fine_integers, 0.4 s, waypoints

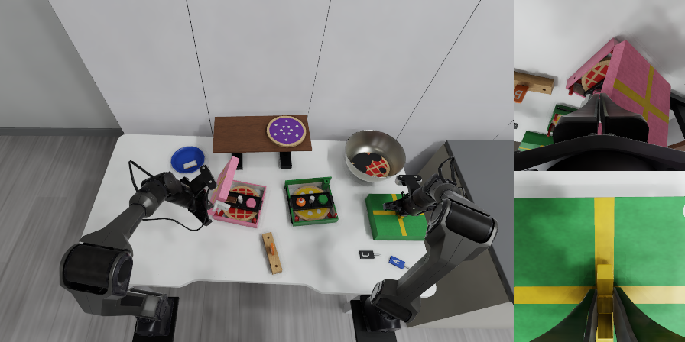R 300 -452 61, 20 0 -98, -2 -100 0, 11. L 279 175 160, 21 -38 -90, 87 50 -1, 0. Camera -131 37 982, 54 -1 -84, -1 -100 0
30010,-45167,6145,31247,-345,3082,1070,27866,17503,16044,13663,23666,-3252,0

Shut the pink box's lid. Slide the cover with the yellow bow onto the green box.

30066,-45084,6168,31248,-317,3102,0,27355,11246,14179,14611,23685,-2582,0
